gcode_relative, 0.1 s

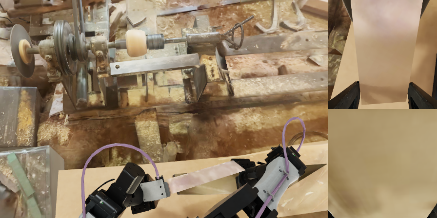R 152 -306 107, -2 43 -90, -100 0 2, 75. L 141 -52 123, 12 -56 -82, -98 -17 -2, 50. Camera 80 -78 1011, 36 -3 -93, -7 -100 0

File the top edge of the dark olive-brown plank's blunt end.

T1 G91 G1 X0.0 Y0.0 Z0.0 A0.0 B0.0 C0.0 S33.7
T2 G91 G1 X0.9 Y0.1 Z0.2 A0.5 B-0.2 C0.2 S46.1
